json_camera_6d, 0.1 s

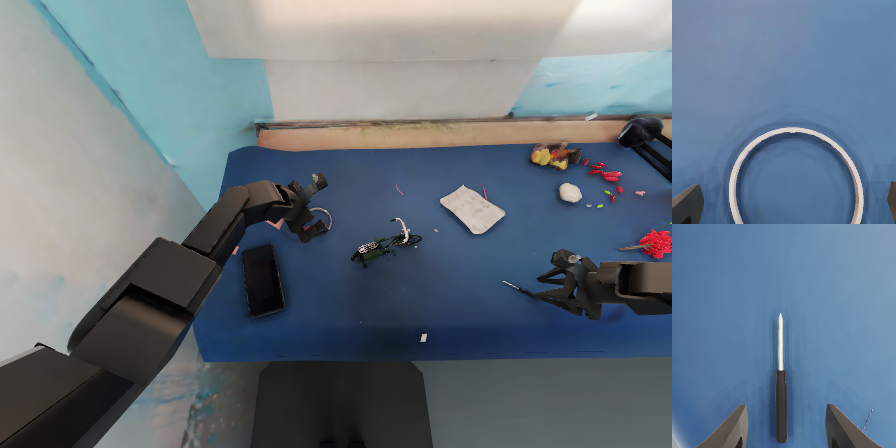R 447 139 589, -40 22 89, 51 -75 41, 40. L -54 -21 697, 50 16 85, 50 75 -44, 99. Base. Camera 624, 0 -50 -87
{"right": {"position": [0.447, 0.139, 0.589], "rotation": [-0.760, -0.623, -0.188, 0.514, -0.752, 0.414], "gripper": 0.040}, "left": {"position": [-0.054, -0.021, 0.697], "rotation": [0.707, -0.640, -0.300, 0.495, 0.751, -0.436], "gripper": 0.099}, "base": [0.000, 0.000, 0.000]}

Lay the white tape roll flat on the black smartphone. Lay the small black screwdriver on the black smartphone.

{"right": {"position": [0.447, 0.142, 0.596], "rotation": [-0.763, -0.621, -0.180, 0.515, -0.752, 0.412], "gripper": 0.040}, "left": {"position": [-0.055, -0.019, 0.701], "rotation": [0.707, -0.640, -0.299, 0.496, 0.751, -0.435], "gripper": 0.100}, "base": [0.000, 0.000, 0.000]}
